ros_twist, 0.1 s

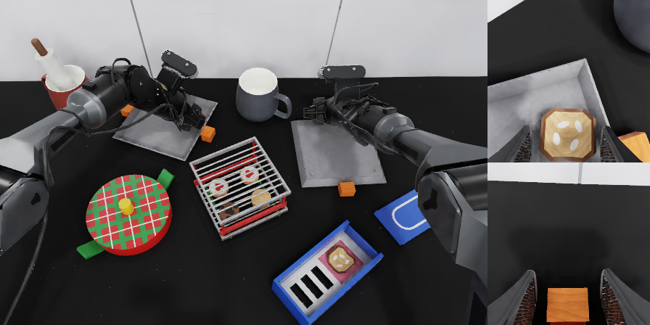R 571 -217 20, 74 5 -67, 7 -100 0, 44. L 539 79 31, 44 -34 -83, -62 -78 -1, 49. Camera 16 -37 628, 56 0 -83, 1 -100 0

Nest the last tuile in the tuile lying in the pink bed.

right_twist: {linear: {x: 0.000, y: 0.000, z: 0.000}, angular: {x: 0.00, y: 0.00, z: 0.00}}
right_gripper: {position: 0.045}
left_twist: {linear: {x: 0.002, y: -0.002, z: 0.004}, angular: {x: 0.00, y: 0.00, z: 0.00}}
left_gripper: {position: 0.049}
